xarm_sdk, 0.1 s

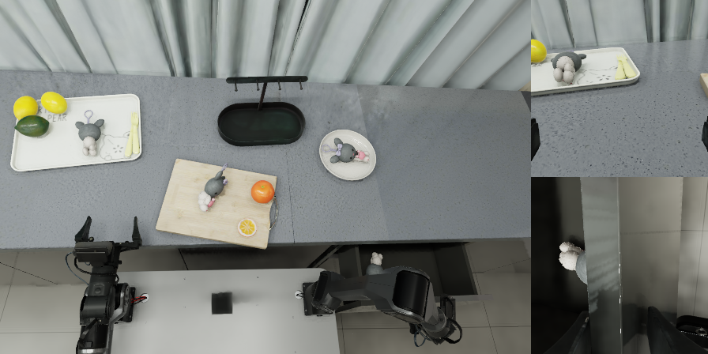R -20 -568 -90, 39 -14 -91, -92 -1 -39, 30. L 182 289 71, 99 4 -11, 3 -100 -7, 106. Camera -122 -1 984, 43 -12 -89, -4 -99 12
right.set_servo_cartesian([-20.4, -568.4, -89.6, -156.9, -7.8, -92.4])
right.set_gripper_position(240)
left.set_servo_cartesian([181.6, 289.0, 70.8, -149.5, -82.6, -28.3])
left.set_gripper_position(850)

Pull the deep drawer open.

right.set_servo_cartesian([-66.2, -571.0, -76.8, -154.8, -8.2, -92.6])
right.set_gripper_position(211)
